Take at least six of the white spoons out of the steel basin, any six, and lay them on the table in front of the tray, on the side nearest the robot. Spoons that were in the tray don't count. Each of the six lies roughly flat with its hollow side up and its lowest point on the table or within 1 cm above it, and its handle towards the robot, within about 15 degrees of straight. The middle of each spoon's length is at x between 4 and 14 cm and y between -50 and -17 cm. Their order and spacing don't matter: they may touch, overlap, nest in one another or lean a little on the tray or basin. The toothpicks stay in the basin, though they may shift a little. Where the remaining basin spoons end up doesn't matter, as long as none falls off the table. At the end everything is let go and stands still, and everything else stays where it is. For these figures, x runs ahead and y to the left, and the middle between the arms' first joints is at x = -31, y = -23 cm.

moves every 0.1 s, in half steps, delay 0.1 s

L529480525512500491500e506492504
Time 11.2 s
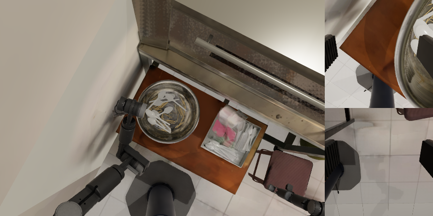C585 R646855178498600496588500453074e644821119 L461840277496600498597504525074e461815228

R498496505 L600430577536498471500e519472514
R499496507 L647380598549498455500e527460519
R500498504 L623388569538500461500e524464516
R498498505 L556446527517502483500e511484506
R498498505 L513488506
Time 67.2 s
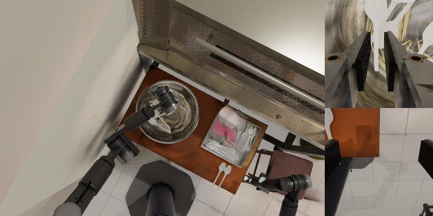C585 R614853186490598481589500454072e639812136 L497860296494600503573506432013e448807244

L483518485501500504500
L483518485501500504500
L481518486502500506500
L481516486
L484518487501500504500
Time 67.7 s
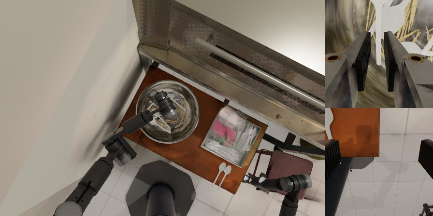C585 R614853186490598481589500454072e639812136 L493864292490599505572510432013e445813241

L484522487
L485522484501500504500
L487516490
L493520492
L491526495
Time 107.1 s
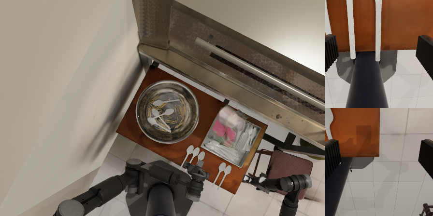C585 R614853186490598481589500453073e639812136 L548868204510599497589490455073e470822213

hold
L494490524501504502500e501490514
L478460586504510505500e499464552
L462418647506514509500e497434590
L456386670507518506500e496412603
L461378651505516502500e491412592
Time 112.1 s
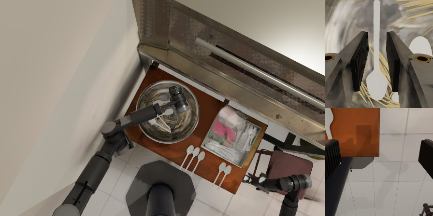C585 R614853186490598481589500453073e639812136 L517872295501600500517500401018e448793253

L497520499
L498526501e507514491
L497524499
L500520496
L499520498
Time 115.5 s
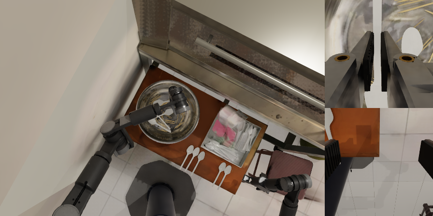C585 R614853186490598481589500453073e639812136 L516864294500600500516500401006e448791253

hold
L504496494500504500500e504500499
L517490474500518500500e509504494
L534480445497534499500e515508490
L546468421497550497500e522512485
L552460404499562496500e527516481
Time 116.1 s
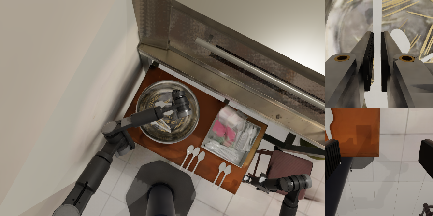C585 R614853186490598481589500453073e639812136 L520860287500600499498499400006e450792252

L552454389498570494500e530518477
L547448380498578494500e533520474
L538442379500580494500e535518473
L532440382501580491500e534518471
L521444390501578491500e533518470
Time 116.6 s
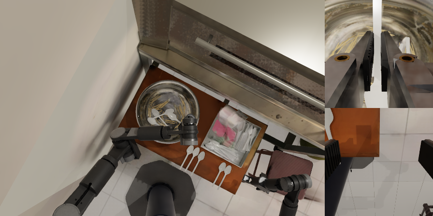C585 R614853186490598481589500453073e639812136 L531846258503600497432500426006e458796246

L513448402503572492500e530516473
L507452415505562491500e526512474
L501460433503552492500e522510478
L500472452502538495500e517508483
L500484472503520497500e511504489
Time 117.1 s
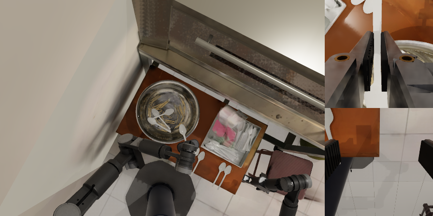C585 R614853186490598481589500453073e639812136 L533834236507600497403506477006e464800240

L502494488501508497500e505502496
hold
hold
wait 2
L505512491500504500500e502506495
L525546471499516498500e504526479
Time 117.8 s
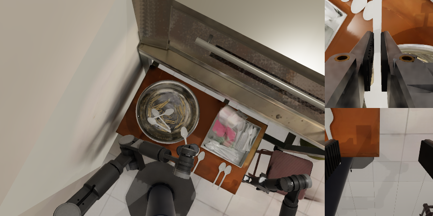C585 R614853186490598481589500453073e639812136 L533833233508600498401508485006e466802238

L547586440499532496500e507548458
L559616412498544494500e507566441
L563628393499550492500e506574429
L560626381498550490500e503572421
L551608380499548487500e500564425
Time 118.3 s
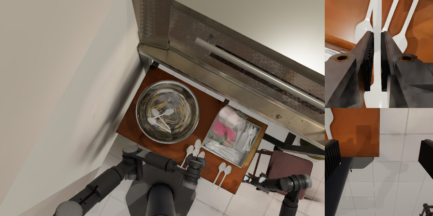C585 R614853186490598481589500453073e639812136 L548858214514599494403515522006e467814226

L536582397500540489500e499550438
L521550434500524494500e500528461
L506520472499508498500e502510484
L500504494
hold
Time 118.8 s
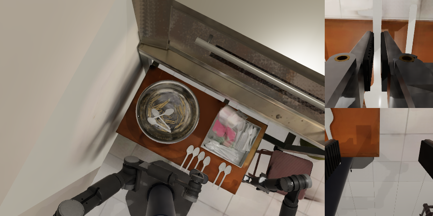C585 R614853186490598481589500453073e639812136 L555873196518598490413521545006e467824215

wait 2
L501506502
L502510506
L503518507
L504524509e499512481
L503518507e502514478
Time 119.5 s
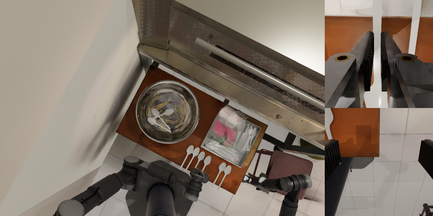C585 R614853186490598481589500453073e639812136 L556876197519598491413521545006e467824214

L501516497
L501520502
L501516502
L500512500
L500506500500500500513e501508482
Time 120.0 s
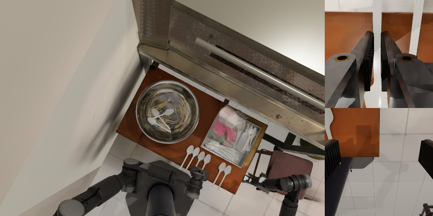C585 R614853186490598481589500453073e639812136 L557880198519598490413521545006e466826212

L498502501501500502513e503508481
L500494496500500500509
L499488498
L496480501500500500540
L494474502500500500540
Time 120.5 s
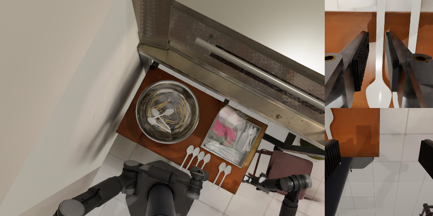C585 R614853186490598481589500453073e639812136 L556879198518598491413520545023e466827210

L498482501500500500540
L499482503500500500526
L497476503500500500515
L500482500499500498506
L498480501
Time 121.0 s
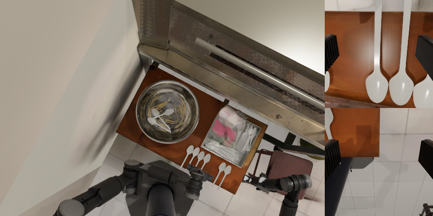C585 R614853186490598481589500453073e639812136 L555874199518598491413520545072e467826211

L494476502
L499482503
L501486502
L498488501
L500492500
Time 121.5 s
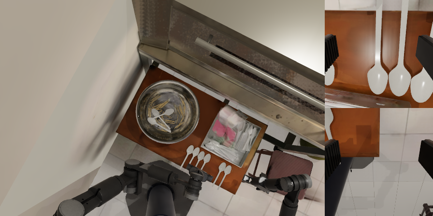C585 R614853186490598481589500453073e639812136 L554870199518598491413520545073e468825211

hold
hold
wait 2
L500488504e502492510
L499454513497498497500e504476533
L496414527496496495500e505454561
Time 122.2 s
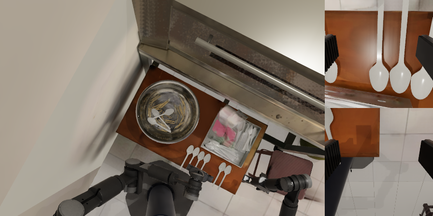C585 R614853186490598481589500453073e639812136 L554866199519598490413522545073e468823214

L491382536497496493500e507432581
L482362535499500492500e504416591
L471358531500502494500e503406587
L465370527502502495500e500408575
L468396522505502496500e497422557
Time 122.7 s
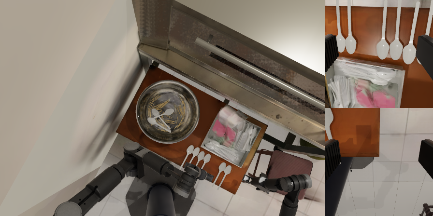C585 R614853186490598481589500453073e639812136 L548835204523596485414527543073e469806232

L479436513506502498500e499448535
L492476507e499478513
L499496503
hold
hold
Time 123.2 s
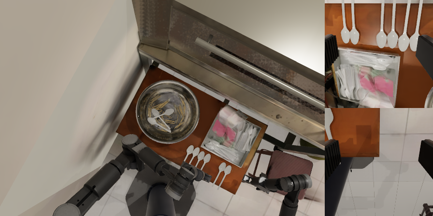C585 R614853186490598481589500453073e639812136 L545823207525596488415528544073e469796240

hold
hold
hold
hold
hold
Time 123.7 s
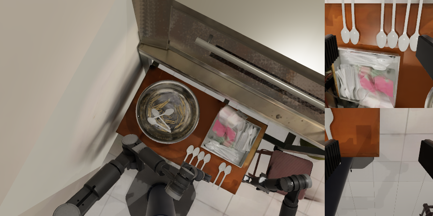C585 R614853186490598481589500453073e639812136 L545823207525596488415528544073e469796240

hold
hold
hold
hold
hold
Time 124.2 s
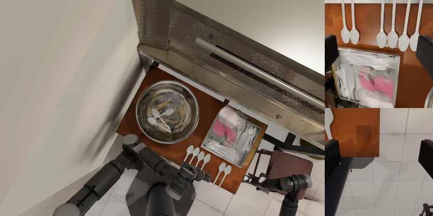C585 R614853186490598481589500453073e639812136 L545823207525596488415528544073e469796240

done
